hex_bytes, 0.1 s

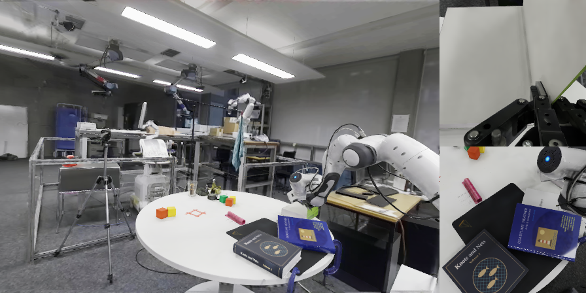R 618 451 1349, 52 66 54, 71 2 -70, 4. Camera 549, 1 7 100, 100 -8 0

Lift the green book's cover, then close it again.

82788282580F7F97FEFFD
